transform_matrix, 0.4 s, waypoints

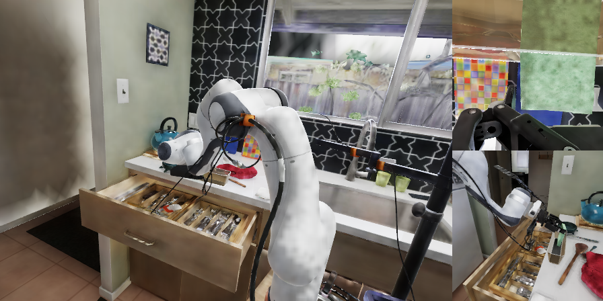R 670 -327 98, 30 -88 -36, 94 34 -6, 88. Camera -108 482 490, 58 -77 -28, -77 -62 11
matrix: -0.176 0.937 0.303 0.670 0.317 0.345 -0.883 -0.327 -0.932 -0.059 -0.358 0.098; gripper: 0.088

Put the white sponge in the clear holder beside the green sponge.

matrix: -0.205 0.936 0.285 0.626 0.408 0.346 -0.845 -0.303 -0.890 -0.057 -0.453 0.131
